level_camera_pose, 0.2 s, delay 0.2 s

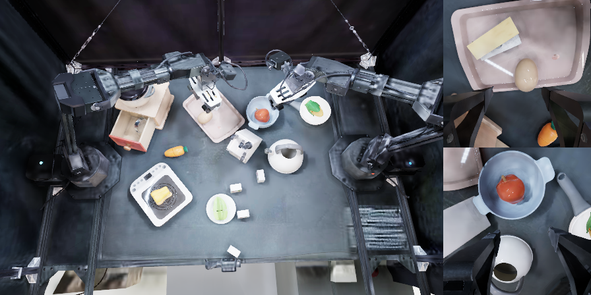R 190 822 451, -18 98 10, 84 10 53, 57. L -68 880 478, -2 100 -2, 54 0 -84, 58. Camera 974, 0 94 34, 100 0 0
R547706363482598510584510553057 L483720370498600498554500416058

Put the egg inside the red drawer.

R547706363482598510584510553056 L483727366498600498553500415059
